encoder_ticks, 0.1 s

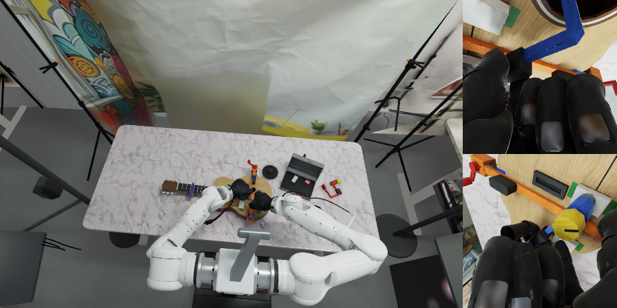R joints -43 -25 13 -119 -78 -24 5, 363 -106 150, -1 1 -100, -41 -91 -1, 47, tips 6 -124 213, 23 -172 203, 12 -122 113, 25 -126 115, 25 -115 98. L joints 77 -69 -53 -99 67 -20 -29, 409 -40 120, -28 -42 -87, 86 -50 -3, 15, tips -8 153 187, 1 165 190, -9 130 109, -4 126 98, 9 126 85. Camera -80 13 1416, 50 3 -87, 7 -100 0
1564,1766,2199,691,1160,1773,2108,47,6,-124,213,23,-172,203,12,-122,113,25,-126,115,25,-115,98,2921,1260,1440,920,2807,1823,1717,15,-8,153,187,1,165,190,-9,130,109,-4,126,98,9,126,85

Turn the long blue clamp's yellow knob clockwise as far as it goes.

1617,1744,2185,784,1030,1658,1883,50,6,-124,213,23,-171,203,12,-122,113,25,-126,115,25,-115,98,2921,1260,1440,920,2807,1823,1717,0,-9,154,187,1,166,190,-9,130,109,-4,126,98,9,126,85
